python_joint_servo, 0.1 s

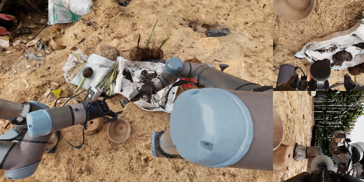R joints 87 -82 126 -43 -34 -90, 212 -95 231, -51 86 0, 0 0 100, 5. L joints -8 -101 138 -168 -61 -28, 190 -59 259, 39 -66 -65, 86 51 0, 88. Camera 46 -163 788, 38 2 -93, 2 -100 -1
right.servo_j([1.517, -1.437, 2.193, -0.754, -0.599, -1.562])
right.gripper.move(0.005)
left.servo_j([-0.148, -1.771, 2.404, -2.934, -1.063, -0.480])
left.gripper.move(0.088)

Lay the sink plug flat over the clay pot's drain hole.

right.servo_j([1.517, -1.437, 2.193, -0.755, -0.599, -1.562])
right.gripper.move(0.000)
left.servo_j([-0.212, -1.976, 2.331, -2.631, -1.021, -0.535])
left.gripper.move(0.087)
